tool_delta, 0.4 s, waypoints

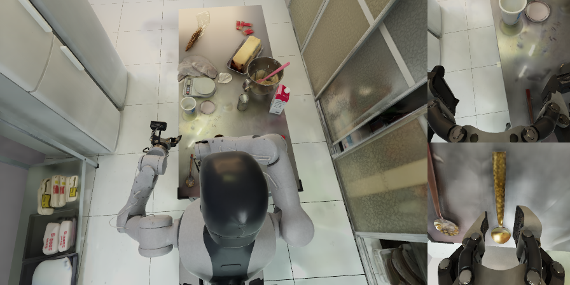R -42 1143 323, 0 100 -1, 98 1 19, 37. L -239 949 432, 6 58 81, 100 2 -9, 121. Camera 1182, -1 93 38, 100 1 0

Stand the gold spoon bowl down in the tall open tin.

R504500528499501501499
